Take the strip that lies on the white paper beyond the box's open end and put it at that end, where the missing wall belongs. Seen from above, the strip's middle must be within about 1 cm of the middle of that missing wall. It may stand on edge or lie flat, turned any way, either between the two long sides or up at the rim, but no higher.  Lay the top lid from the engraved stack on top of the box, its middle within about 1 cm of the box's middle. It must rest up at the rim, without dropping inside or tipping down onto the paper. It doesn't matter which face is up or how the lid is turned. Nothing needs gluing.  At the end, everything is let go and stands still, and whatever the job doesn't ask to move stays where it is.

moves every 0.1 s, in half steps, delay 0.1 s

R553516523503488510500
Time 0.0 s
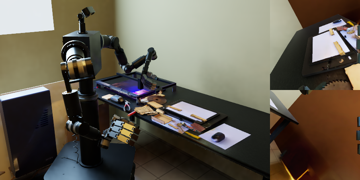C520 R501681568593537495506498600114e415678579 L545678789593535494494499400114e481663827

R605536542504476522500 L496500496
R622540556505472526500 L496500496
R619538560505472526500
R615536567502470524500
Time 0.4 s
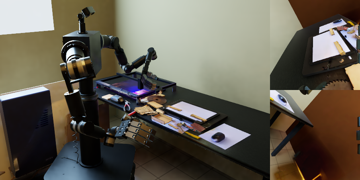C520 R518686577587548509492494600114e420678580 L545678789593535494494499400114e482663827

R614536569502468524500
R608534577499468526500
R603532586497466526500
R596530595494464525500
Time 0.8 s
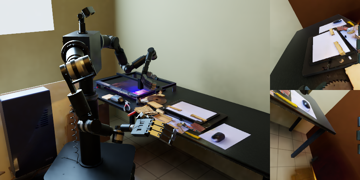C520 R545694595570564531468489594114e431678581 L545678789593535494494498400114e482663827

R590530597492464525500
R585528604490462525500
R579526609488460525500
R568524614485456526500
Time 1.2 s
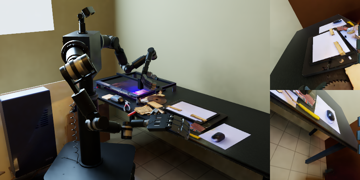C520 R564699618546577544445486582114e442676583 L545678789593535494494498400114e482663827

R560524617481454528500
R547522622477450528500
R537518629475444527500
R517518625469438527500
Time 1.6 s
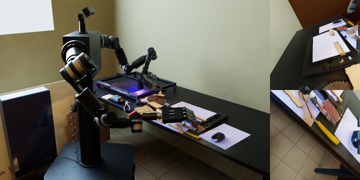C520 R575704645513590542422484560114e454672585 L545678789593535494494498400114e482663827

R502514618465434528500
R480508599462432524500
R469498575464436520500
R474500543481462514500
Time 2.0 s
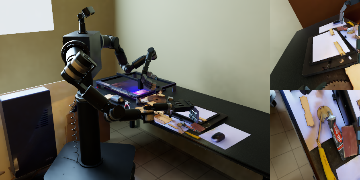C520 R575705667483598513405481523114e467665590 L545678789593535494494498400114e482663827

R456506525473456515500
R440502518459436516500
R433486493453430517500
R429474475455432517500
